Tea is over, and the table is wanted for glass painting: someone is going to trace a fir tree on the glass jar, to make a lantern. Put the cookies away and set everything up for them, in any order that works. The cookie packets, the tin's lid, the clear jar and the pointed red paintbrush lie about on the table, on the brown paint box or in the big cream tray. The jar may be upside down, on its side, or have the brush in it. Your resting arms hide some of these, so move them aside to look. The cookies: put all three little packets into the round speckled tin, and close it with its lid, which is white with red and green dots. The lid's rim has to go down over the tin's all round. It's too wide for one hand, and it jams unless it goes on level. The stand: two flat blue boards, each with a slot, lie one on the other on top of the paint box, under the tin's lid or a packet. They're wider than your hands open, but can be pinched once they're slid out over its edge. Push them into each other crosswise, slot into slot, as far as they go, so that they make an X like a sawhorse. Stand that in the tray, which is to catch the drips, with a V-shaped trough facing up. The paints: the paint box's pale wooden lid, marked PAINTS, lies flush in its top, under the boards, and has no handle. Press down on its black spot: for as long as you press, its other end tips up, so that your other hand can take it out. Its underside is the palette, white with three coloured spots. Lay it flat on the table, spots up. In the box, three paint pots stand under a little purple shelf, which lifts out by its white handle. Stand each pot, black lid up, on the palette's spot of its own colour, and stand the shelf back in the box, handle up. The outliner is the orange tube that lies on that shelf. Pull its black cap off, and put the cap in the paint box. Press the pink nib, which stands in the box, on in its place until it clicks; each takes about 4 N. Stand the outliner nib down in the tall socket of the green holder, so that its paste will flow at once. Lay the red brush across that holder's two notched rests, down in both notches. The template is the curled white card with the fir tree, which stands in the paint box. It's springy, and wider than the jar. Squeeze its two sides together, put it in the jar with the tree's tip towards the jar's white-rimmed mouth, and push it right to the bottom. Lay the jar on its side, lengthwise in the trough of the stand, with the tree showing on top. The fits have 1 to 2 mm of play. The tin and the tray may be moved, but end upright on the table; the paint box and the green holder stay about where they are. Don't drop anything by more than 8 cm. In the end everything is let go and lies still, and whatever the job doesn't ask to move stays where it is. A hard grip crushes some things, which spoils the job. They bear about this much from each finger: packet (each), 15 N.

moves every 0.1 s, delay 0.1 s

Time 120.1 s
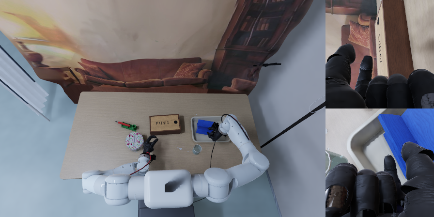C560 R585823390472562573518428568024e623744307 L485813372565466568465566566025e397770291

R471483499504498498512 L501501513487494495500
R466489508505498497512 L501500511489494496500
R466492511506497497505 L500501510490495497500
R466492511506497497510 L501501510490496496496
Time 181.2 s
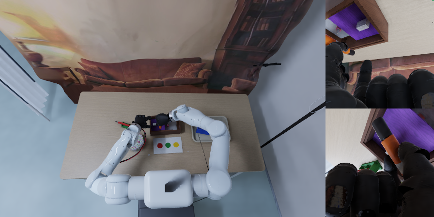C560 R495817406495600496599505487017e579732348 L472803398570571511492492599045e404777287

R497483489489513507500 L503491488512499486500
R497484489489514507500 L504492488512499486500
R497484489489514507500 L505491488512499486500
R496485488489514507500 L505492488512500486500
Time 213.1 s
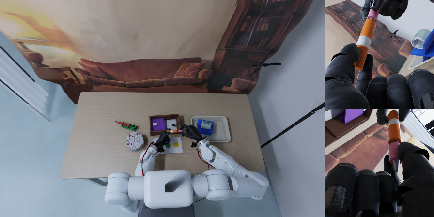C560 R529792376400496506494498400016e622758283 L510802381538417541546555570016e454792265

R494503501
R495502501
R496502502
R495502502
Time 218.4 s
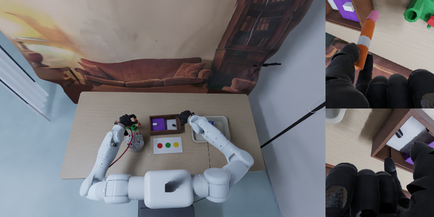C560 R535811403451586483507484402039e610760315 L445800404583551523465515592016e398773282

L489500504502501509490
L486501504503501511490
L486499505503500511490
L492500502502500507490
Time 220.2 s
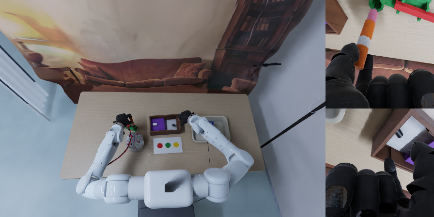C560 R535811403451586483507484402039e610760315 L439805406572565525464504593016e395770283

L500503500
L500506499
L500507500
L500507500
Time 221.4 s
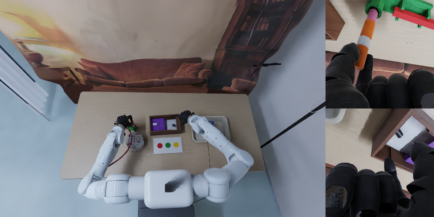C560 R535811403451586483507484402040e610760315 L438812406572565526463503593016e397772283

L501507499
L501507500
L500508500
L500507500
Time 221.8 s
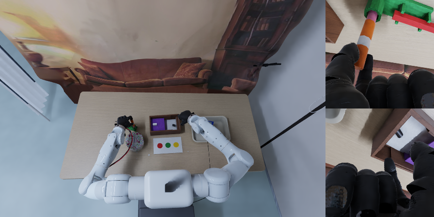C560 R535811403451586483507484402040e610760315 L439815406572565526464503593016e398773283

L500506500
L500507499
L500507499
L500504499
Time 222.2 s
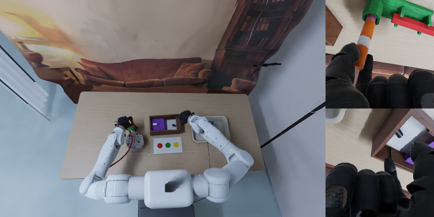C560 R535811403451586483507484402040e610760315 L438817406572565526463503593016e399773283

hold
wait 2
L500501500500500501523
L500501500500500501523
L501500500500500500514
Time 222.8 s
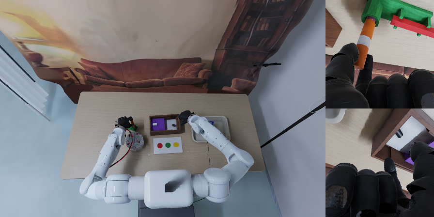C560 R535811403451586483507484402040e610760315 L438817406571565526464503593030e399774283

hold
hold
hold
hold
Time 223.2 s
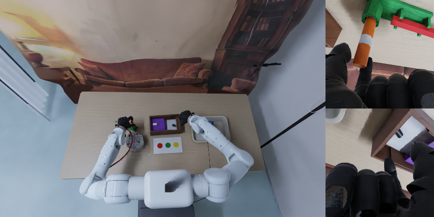C560 R535811403451586483507484402040e610760315 L438817406571565526463502593031e398773283

L495494499
L490488497
L486485496
L487486496
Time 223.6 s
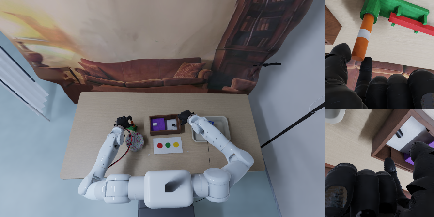C560 R535811403451586483507484402040e610760315 L436813405571565526463503593031e397772282

L487486496
L487486496
L507494498498503505500
L527503501496506510500
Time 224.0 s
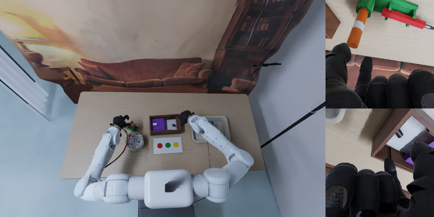C560 R535811403451586483507484402040e610760315 L433809404569568525464503593031e394769282

R499500500 L536505503496507509500
L536505504496507509500
L536506503496507510500
L535505503497507510500
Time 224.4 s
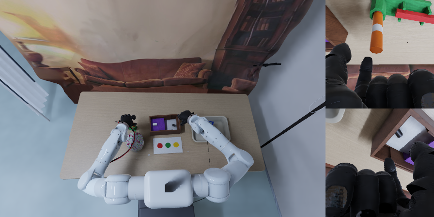C560 R535811403451586482507484402040e610760315 L447812405561578513473504596031e398771291

L534506503496506510500
L535507504496506510500
L534506504496507509500
L534506503496507510500
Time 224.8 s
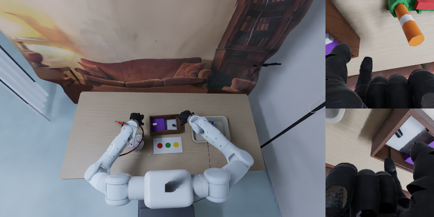C560 R535811403451586482507484402040e610760315 L461814407550587503481507598031e404772302

L534506504496507511500
L532506503496506509500
L519504502497503505500
L515504502498503505500
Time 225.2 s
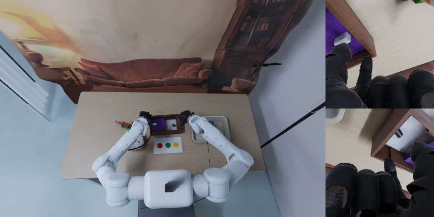C560 R535811403451586483507484402040e610760315 L473816408539592495487511599031e412772312

L514504502498503506500
L516504501498503505500
L512503501498503504500
L510503501498502503500
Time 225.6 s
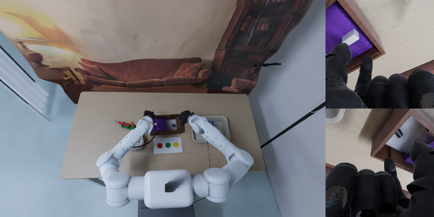C560 R535811403451586483507484402040e610760315 L479818409532594491491513599031e417772316

L507502502499501503500
L506502501499502502500
L506502500499502502500
L506503500499501503500
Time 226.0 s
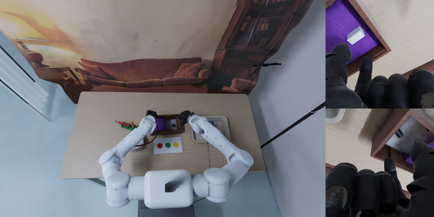C560 R535811403451586483507484402040e610760315 L482818409529595489492514599031e420772319

L506502500
L503501501
hold
hold
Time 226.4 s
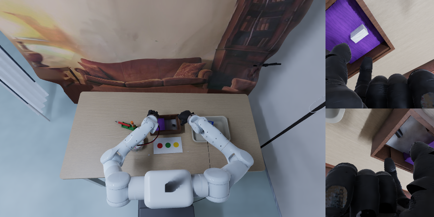C560 R535811403451586483507484402040e610760315 L484818410528595488493514599031e422772320

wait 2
L500515499
L500529499
L500533497
L499528498
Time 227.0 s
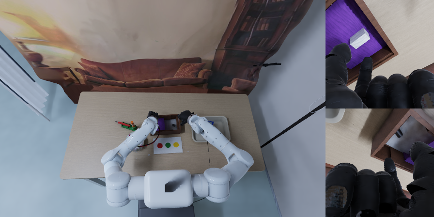C560 R535811403451586483507484402040e610760315 L484827410527596488493514599031e423773319

L500520499499500500494
L499516499499500500494
L500509500500501500487
L500506498500501500489
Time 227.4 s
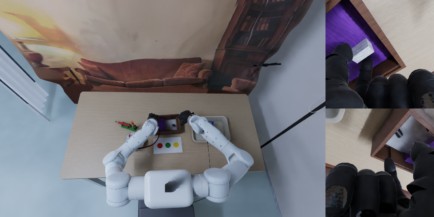C560 R535811403451586483507484402040e610760315 L483833410527595488493514599021e424775318

L500503499500500500482
L500502499500500500486
L500501500500500500492
L500501500500500500492
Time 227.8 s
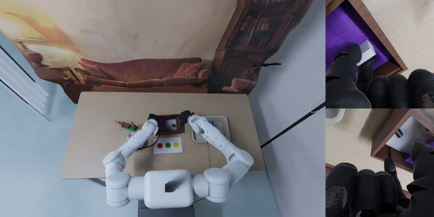C560 R535811403451586483507484402040e610760315 L484833410527595488493514599011e424775318

L500501500500500500492
L500489499
L500478499
L500470502
L500469502
L499469502
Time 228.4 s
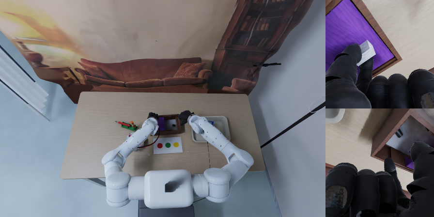C560 R535811403451586483507484402040e610760315 L484824409527595487493515599011e423773319

L500470502
L500470502
L500469501
L500480502
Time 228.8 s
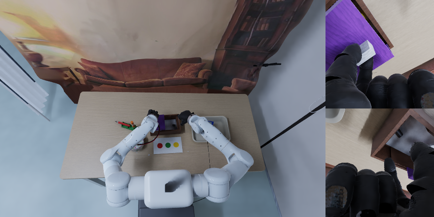C560 R535811403451586483507484402040e610760315 L484812409527595488493515599011e421770321

L500492502
hold
hold
R488506502501502500500 L485494500
R475513504502505500500 L471489500
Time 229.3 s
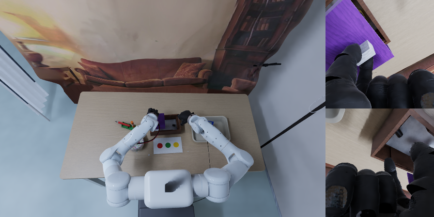C560 R534811404451586484505485401040e609761315 L482811409527595488494515599011e419769321

R466517502501505500500 L463487501
R480511500 L480492500
R481511501500502500500 L480492500
R477514505502505500500 L473489499
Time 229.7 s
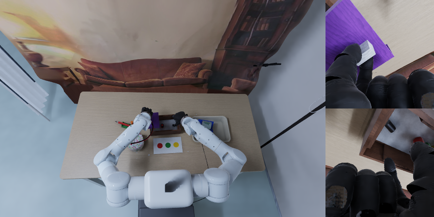C560 R524816405451586489499487401040e601766319 L472807408527595487494515599011e411767318

R467517503502505501500 L463486501
R481511501 L480491501
R481512501500503500500 L480492500
R476514505501505499500 L473490499
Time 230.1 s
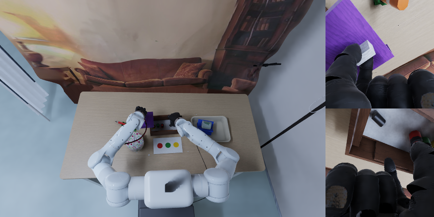C560 R514821406450586494492489401040e593770321 L461803408527595487494515599011e405764314

R469516502501504500500 L466487501
R481510502501503500500 L479491501
R486509502501503500500 L484493501
R486509503501503500500 L484494500
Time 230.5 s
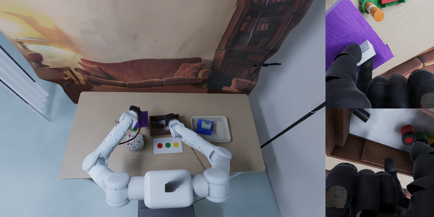C560 R505825408450586499487491401040e585773324 L451800408527595488493515599011e400762311

R485509501 L483493500
R489508500500502500500 L487495500
R492506501 L490496500
R493505500500501500500 L491496500
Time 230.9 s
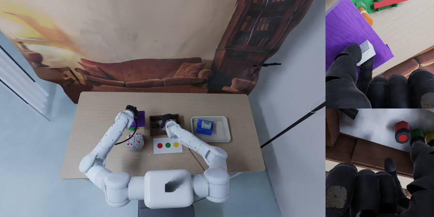C560 R500828408449586500485491402040e580775324 L445798408527595488493514599011e397760309

R495505501500502500500 L493496500
R494504501 L493497501e500502498
R493505500501501500500 L493497501e500502498
R494505500 L494497500
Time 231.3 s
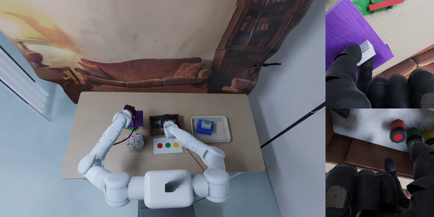C560 R497829409449586502483492402040e577775325 L442797408527596488493514599011e396760308

R497504499 L496498500
R500502500 L498500500
hold
hold
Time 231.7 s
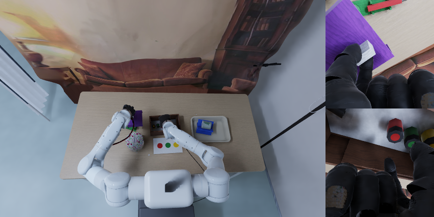C560 R496830408450586502483492402040e575776324 L441796407527595488493514599011e396760308

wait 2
R500511499
R501522499
R502527498
R501525498
R500517499499501500492
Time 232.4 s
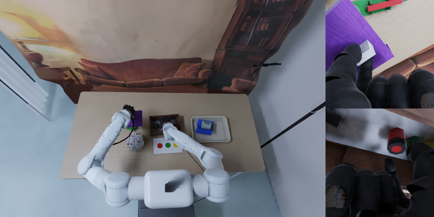C560 R497838409450586503483493402040e573778323 L441796408527595488493514599011e396760308

R501512499499501500492
R500505500500500500475
R500502499500500500478
R499500499500500500489
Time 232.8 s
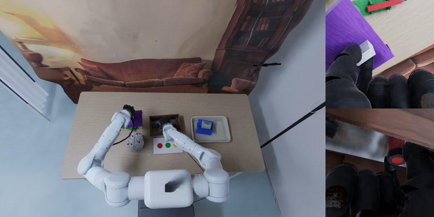C560 R497841409450586503482493402025e572778322 L441796408527595488493514599011e396760307

R500500499500500500489
R500500499500500500489
R499490499
R500480499
R500473502
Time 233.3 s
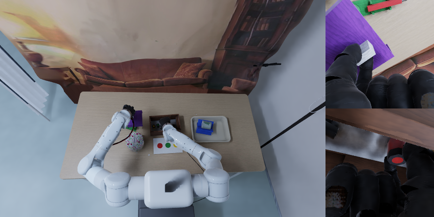C560 R497838408450587502482492402025e573778323 L441796408527595488493514599011e396760307

R500473503
R499483502
R499493502
hold
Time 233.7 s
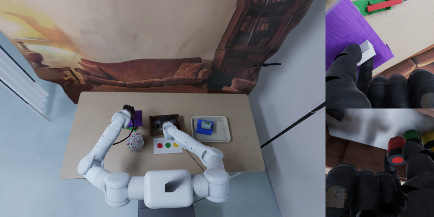C560 R496832408450586503482492402025e576776325 L441796408527595488493514599011e396760307

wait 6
R501486498
R500472496
R495465482501496501490
R493468467501493501490
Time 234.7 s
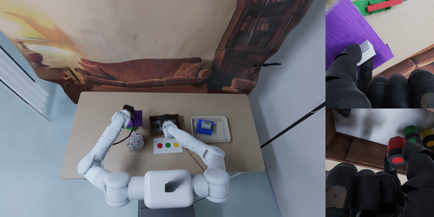C560 R497823405450587502483492402025e579774325 L441796408527595488493514599011e396760307

R493479462500493500490
R492487463500494500490
R493492466500495501490e509507486
R494500464500494501490e508511481
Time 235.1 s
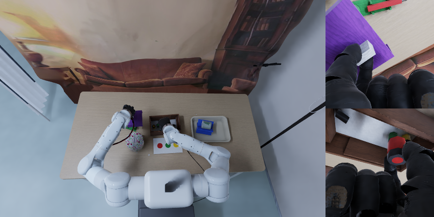C560 R495816391450587498491493401025e586773323 L441796408527595488493514599011e396760307

R494506463499494501490
R495508467499495500490
R495515471500495500490
R496524473500495500490e504512478
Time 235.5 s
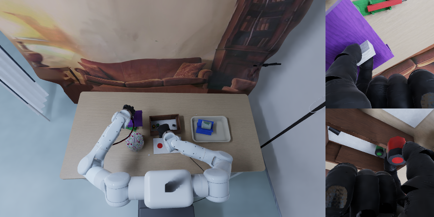C560 R494820379450587495498493400025e589777316 L441796408527595488493514599011e396760307

R497526475499495500490e502512477
R497527477498495501490
R498530480499495500490
R499529482499496500490
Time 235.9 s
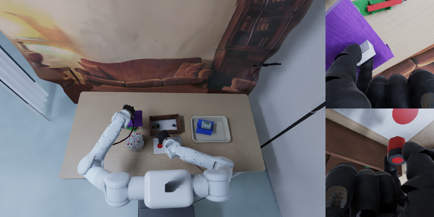C560 R493830370451586491506493400025e590780309 L441796408527595488493514599011e396760307

R499526487
R500525492
R499520494
R498515496
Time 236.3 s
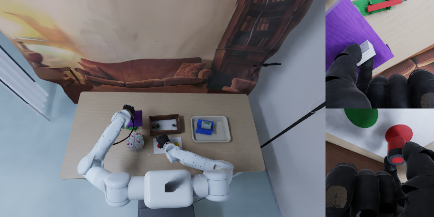C560 R493840367451586490507493401025e590782306 L441796408527595488493514599011e396760307

R498507498500499500515
R499503498499499500515
R499501499500499500507
R499500499
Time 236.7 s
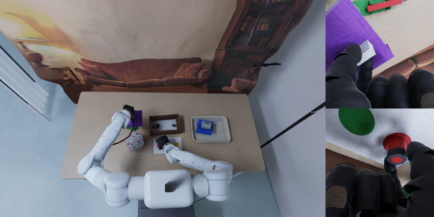C560 R493841367451587489508492401033e589782305 L441796408527595488493514599011e396760307

hold
hold
hold
R499491500
R499482500
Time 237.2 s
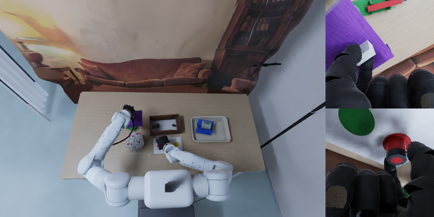C560 R493841366451587489508492401034e590782306 L441796408527595488493514599011e396760307

R500477501
R500477501
R500485502
R500494502
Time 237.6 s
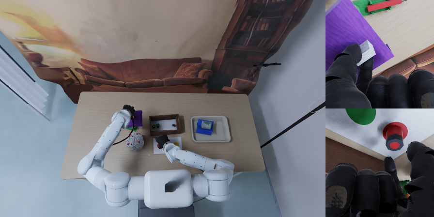C560 R492833366451586489509492401034e591781307 L441796408527595488493514599011e396760307

hold
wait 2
R499485520500505500500
R497470538500508500500
R495471545501508501500
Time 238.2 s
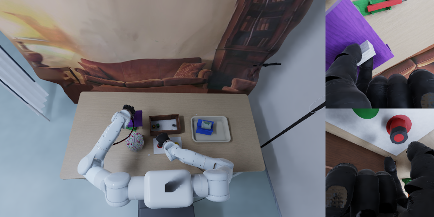C560 R492826375451587492502492400034e588780312 L441796408527595488493514599011e396760307

R497484540501507501500
R498491536500506500500
R499494522500504500500
R499500523500504500500e486502505
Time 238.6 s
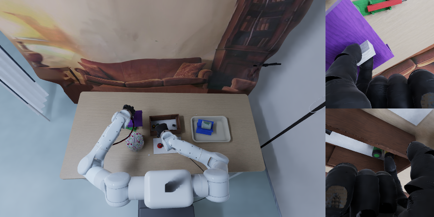C560 R491822387450586496495493400034e581779317 L441796408527595488493514599011e396760307

R498506530499505500500e480503506
R498506534499505500500
R499504524500504500500
R499506518500503500500
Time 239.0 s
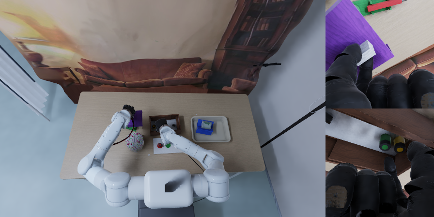C560 R490824398450586499489492401034e575779320 L441796408527595488493514599011e396760307

R499509517500503500500
R499509516
R499507513500502500500
R499506510
